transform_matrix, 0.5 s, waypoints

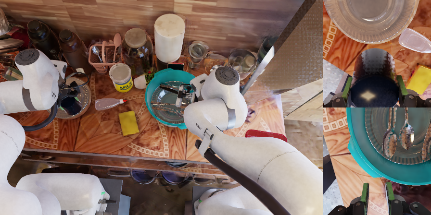R 345 -167 217, 2 9 -100, 99 -12 1, 29. L 351 374 215, 0 0 -100, 66 -75 0, 63. Camera -15 -36 1150, 37 2 -93, 8 -100 1
right matrix: 0.114 0.993 0.022 0.345 0.990 -0.116 0.086 -0.167 0.088 0.012 -0.996 0.217; gripper: 0.029
left matrix: 0.747 0.665 0.002 0.351 0.665 -0.747 -0.002 0.374 0.001 0.003 -1.000 0.215; gripper: 0.063

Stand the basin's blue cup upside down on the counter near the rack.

right matrix: 0.143 0.989 0.033 0.399 0.969 -0.147 0.198 -0.110 0.201 0.004 -0.980 0.192; gripper: 0.030
left matrix: 0.653 0.757 0.000 0.329 0.757 -0.653 -0.002 0.452 -0.001 0.001 -1.000 0.222; gripper: 0.023
